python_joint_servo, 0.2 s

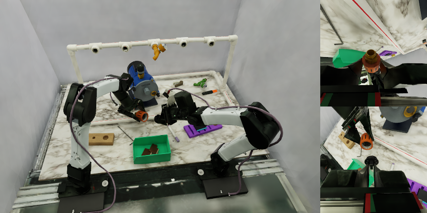R joints 38 67 31 7 -8 14, 247 -66 140, 59 65 -47, 60 -75 -28, 9. L joints -28 115 91 -57 20 -77, 319 35 106, -2 -38 -93, 74 -63 24, 52. Camera -425 22 886, 71 -9 -70, -12 -99 0
right.servo_j([0.662, 1.173, 0.547, 0.128, -0.135, 0.249])
right.gripper.move(0.009)
left.servo_j([-0.496, 2.001, 1.581, -0.986, 0.356, -1.353])
left.gripper.move(0.052)

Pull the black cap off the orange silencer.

right.servo_j([0.694, 1.284, 0.715, -0.079, -0.073, 0.288])
right.gripper.move(0.000)
left.servo_j([-0.442, 1.885, 1.565, -1.078, 0.178, -1.219])
left.gripper.move(0.011)
